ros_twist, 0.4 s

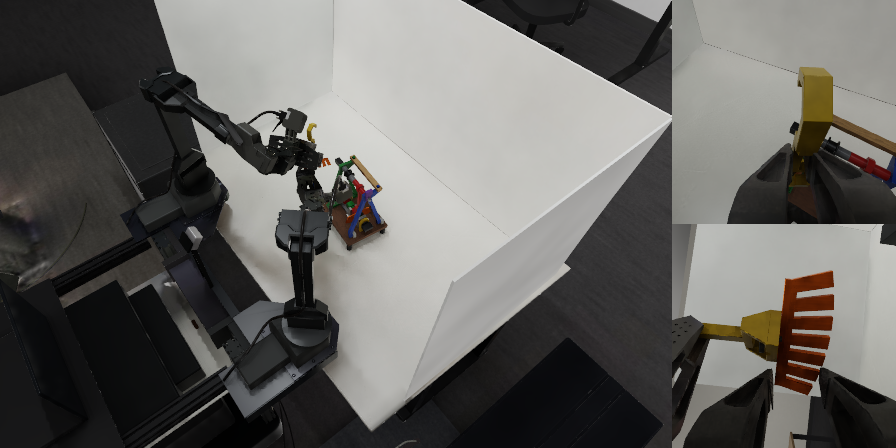R 243 50 283, 47 88 2, 12 -4 -99, 32. L 266 43 357, 81 31 -49, 37 -93 2, 7. Camera -222 -696 1231, 36 46 -81, 79 -61 0

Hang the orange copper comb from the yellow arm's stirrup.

right_twist: {linear: {x: 0.000, y: 0.001, z: 0.000}, angular: {x: 0.00, y: 0.00, z: 0.00}}
right_gripper: {position: 0.000}
left_twist: {linear: {x: 0.000, y: 0.000, z: 0.002}, angular: {x: 0.01, y: 0.01, z: 0.00}}
left_gripper: {position: 0.000}
